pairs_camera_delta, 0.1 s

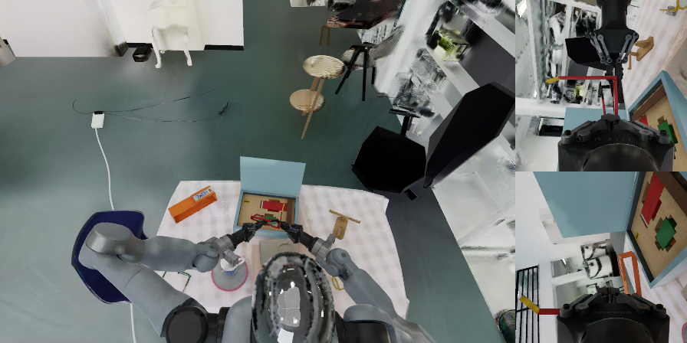R 91 223 1182, -76 -42 49, -7 81 58, 5. L 30 218 1162, 76 -34 55, -6 81 59, 0. Camera 1258, 1 -63 -78

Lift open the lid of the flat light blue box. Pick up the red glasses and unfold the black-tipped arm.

R: position x=+0 y=+0 z=+0 rotation rx=+0.1 ry=+0.0 rz=-0.1 grip=-5 | L: position x=-4 y=-23 z=-7
